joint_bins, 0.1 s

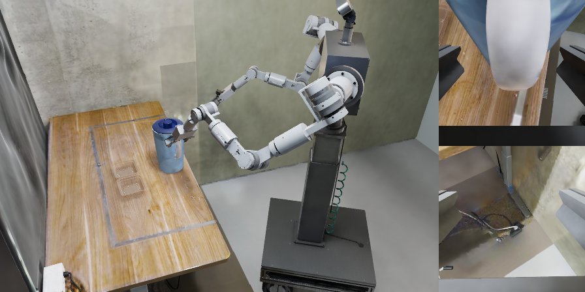R joints 108 -85 -64 -80 12 53 -9, 744 -439 113, 73 1 -68, 1 -100 0, 74. L joints 41 83 -66 -69 -35 67 5, 779 161 218, 44 -47 -77, -73 -69 0, 74. Torso joints 147. Base. Camera 255 1679 1288, 16 -81 -56, -98 -20 0

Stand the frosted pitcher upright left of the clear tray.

128 128 128 128 128 128 128 255 128 128 128 129 128 127 128 255 128 128 128 128
